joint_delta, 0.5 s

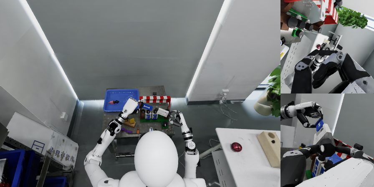R joints -9 -5 -10 -123 -2 20 18, 461 -167 220, 43 88 20, 85 -47 24, 28, tips -5 110 212, -5 156 204, -15 117 145, -33 120 143, -51 125 142. L joints -43 28 -27 -108 -33 2 -9, 520 38 258, 14 -92 -36, 41 -28 87, 35, tips 86 97 177, 88 162 182, 74 120 126, 90 121 117, 107 125 111. Camera -59 52 1117, 62 -1 -78, -1 -100 0

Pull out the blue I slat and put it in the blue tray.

R500464503603448345520472t500500500 L544533553506516682389465t500500500
